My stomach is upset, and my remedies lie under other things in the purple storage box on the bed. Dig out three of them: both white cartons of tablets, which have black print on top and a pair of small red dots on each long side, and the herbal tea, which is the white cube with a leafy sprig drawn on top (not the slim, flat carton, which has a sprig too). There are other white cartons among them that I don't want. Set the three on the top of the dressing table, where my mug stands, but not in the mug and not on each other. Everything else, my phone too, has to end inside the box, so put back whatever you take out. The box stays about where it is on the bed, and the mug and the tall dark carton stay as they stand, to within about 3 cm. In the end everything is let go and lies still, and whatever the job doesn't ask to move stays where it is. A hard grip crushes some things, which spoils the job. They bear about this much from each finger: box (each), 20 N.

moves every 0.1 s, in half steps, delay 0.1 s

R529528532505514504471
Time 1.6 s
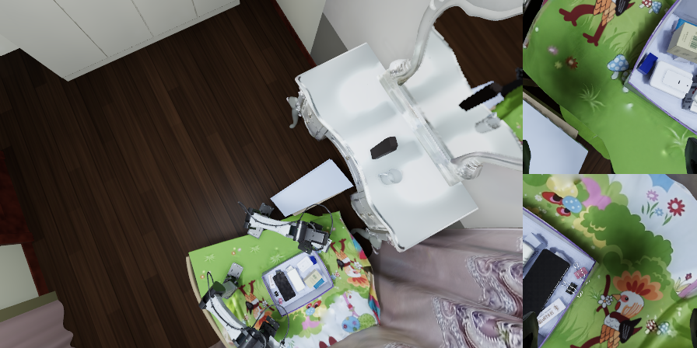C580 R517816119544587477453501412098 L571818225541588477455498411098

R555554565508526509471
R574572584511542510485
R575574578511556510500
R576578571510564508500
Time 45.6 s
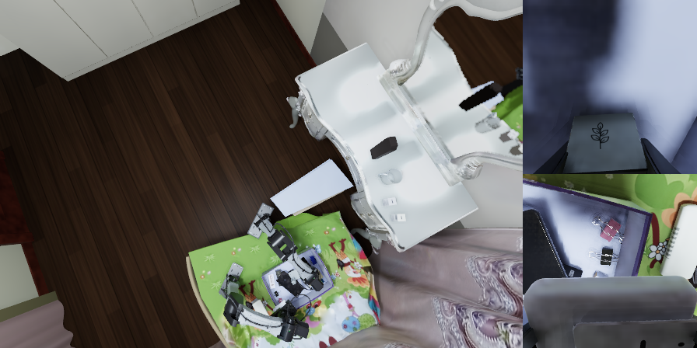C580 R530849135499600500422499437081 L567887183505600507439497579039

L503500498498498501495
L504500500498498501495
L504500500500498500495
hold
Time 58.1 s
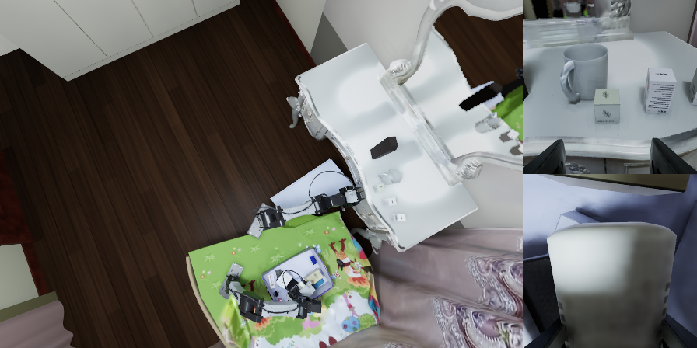C580 R554875148506600505565500424053 L633817284595517526527499404054

R494516513504494502517
R496514512504494502517
R494514513504496502510
R494514513504496502500
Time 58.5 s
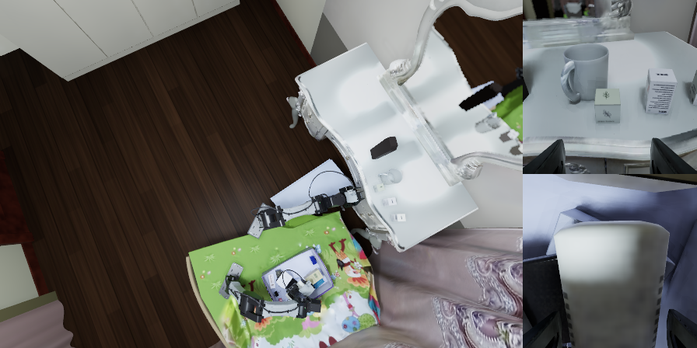C580 R554876148506600505566500424069 L633817284595517526527499404054

R493512511504496502500
R495508508
R498504504
hold
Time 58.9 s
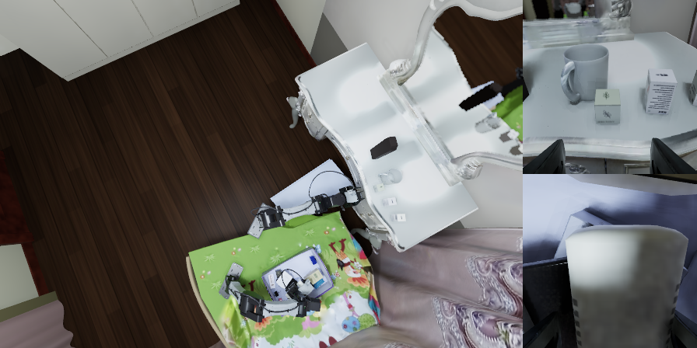C580 R553877150505600507567502426069 L633817284595516526527499404054

R500460500
R499418498
R493380485
R496360470497500488500
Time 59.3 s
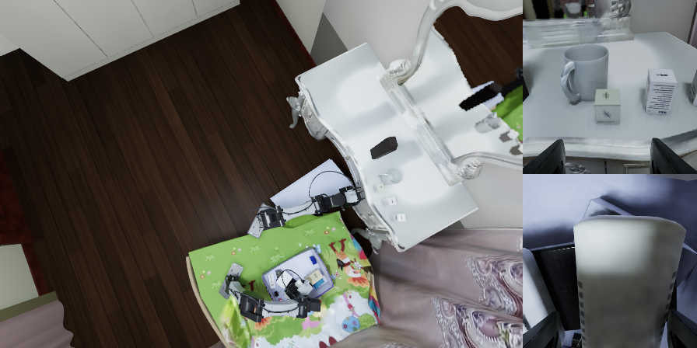C580 R550872150499600508567506426069 L633817284595516526527499404054

R474358453499500487500
R462348434497502483500
R446348418495502480500
R437356414495500480500
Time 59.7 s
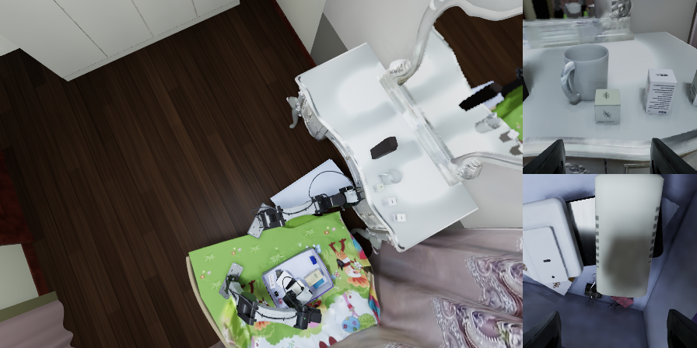C580 R544855144496599509566509426069 L633817284595516526527499404054

R455396441496498481500
R480434467494496483500
R494460490494496487500
R495468496497498490500
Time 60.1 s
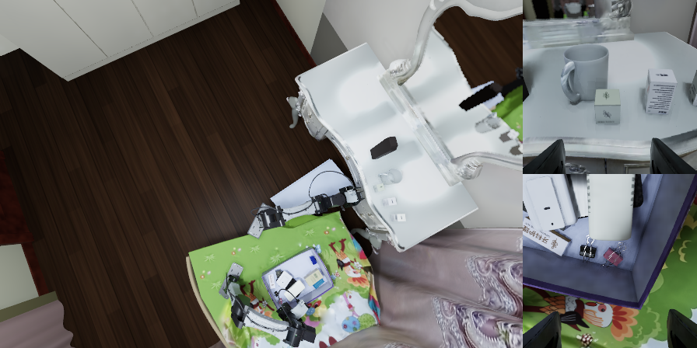C580 R538844135501600509566506425069 L633817284595516526527499404054

R495468496497500490500
R495468496497500490500
R495468496497500490500
R498474497498500492500
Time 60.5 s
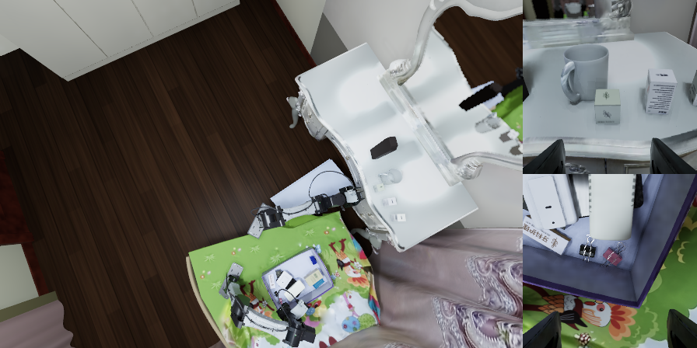C580 R538842135502600508568505426069 L633817284595516526527499404054

R499486498
hold
R499504498
R499504498
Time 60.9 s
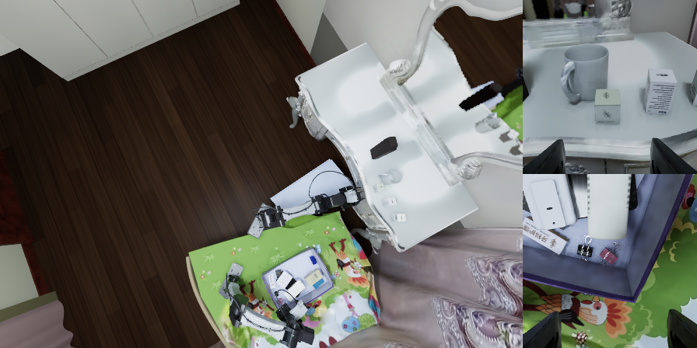C580 R538839135505600507568502427069 L633817284595516526527499404054

R499504498
R499504498
hold
hold
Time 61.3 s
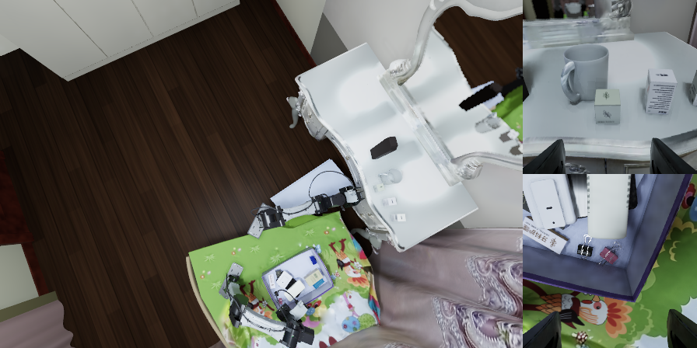C580 R538839135505600507568502427069 L633817284595516526527499404055

hold
hold
hold
hold
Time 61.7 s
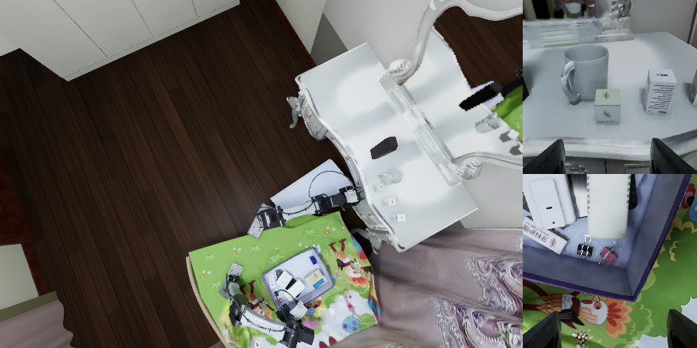C580 R538839135505600507568502427069 L633817284595516526527499404055

hold
hold
hold
hold
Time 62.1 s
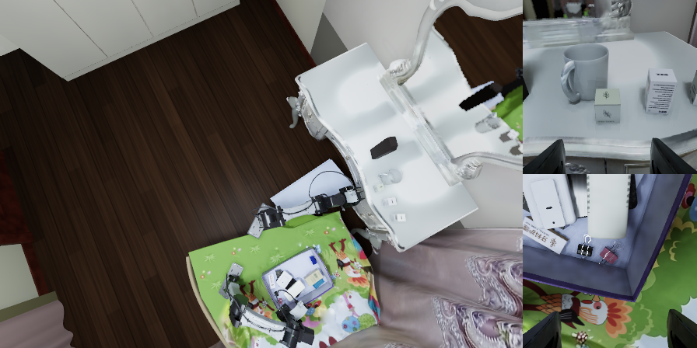C580 R538839135505600507568502427069 L633817284595517526527499404055

done
